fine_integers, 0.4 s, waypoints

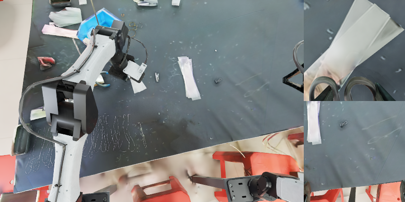R 274 -347 312, 46 3 -89, 0 -100 -3, 98. L 483 127 42, 5 -20 -98, -85 51 -15, 41. Camera 93 88 655, 39 -8 -92, -9 -99 5
27402,-34661,31236,-30267,46,-7325,9820,48275,12672,4157,14957,-26836,3146,4090

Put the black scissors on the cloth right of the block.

27395,-34658,31235,-30267,47,-7321,9820,47949,12117,2037,14719,-26527,2997,3406
